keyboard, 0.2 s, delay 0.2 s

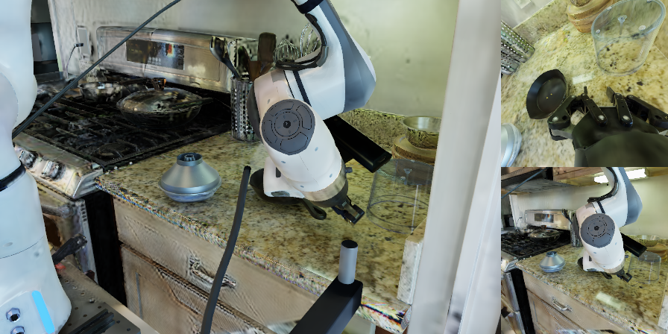R 171 381 732, 36 67 65, 61 35 -71, 49. Camera 415, 0 38 93, 100 0 0

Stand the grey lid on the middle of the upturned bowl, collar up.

> a5 r19 k3 q3
